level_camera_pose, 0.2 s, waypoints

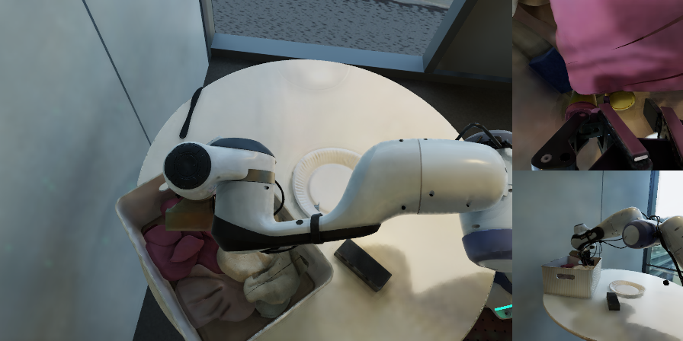R -121 790 376, -7 93 35, -100 -7 0, 45. Camera 865, 0 88 47, 100 0 0
R470698344493593535400493500045

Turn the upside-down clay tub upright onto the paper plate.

R471697344494593536400494500045
